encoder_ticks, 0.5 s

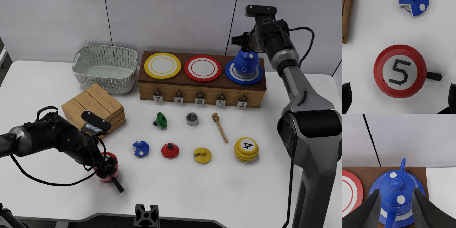R joints 12 117 -110 -12 44 15, 565 -229 244, 70 1 -72, 1 -100 0, 32. L joints -28 75 -37 2 38 -2, 219 174 114, 25 -15 -96, -52 -86 0, 99. Camera -205 -59 891, 61 5 -79, 9 -100 0
2182,3378,794,1913,2546,2221,32,1730,2906,1629,2073,2480,2030,99

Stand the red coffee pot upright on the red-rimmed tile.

2182,3378,794,1913,2546,2221,32,1733,2987,1648,2080,2375,2020,100
